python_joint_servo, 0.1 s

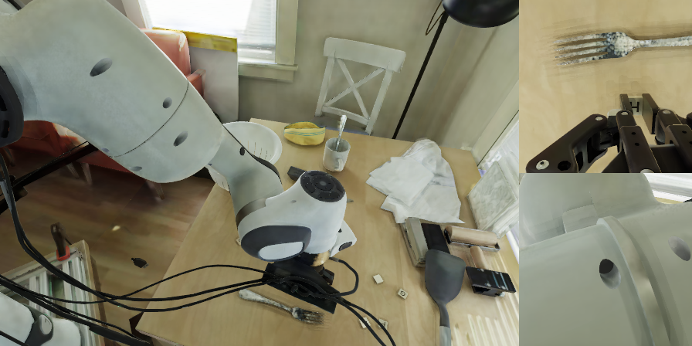R joints -8 28 -8 -124 5 150 -53, 540 -155 43, -1 -1 -100, -57 82 0, 17. Camera 319 -344 683, 37 62 -70, 85 -52 -1
arm.servo_j([-0.134, 0.482, -0.141, -2.159, 0.088, 2.626, -0.932])
arm.gripper.move(0.017)

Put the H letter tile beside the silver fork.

arm.servo_j([-0.147, 0.534, -0.126, -2.131, 0.103, 2.653, -0.954])
arm.gripper.move(0.000)
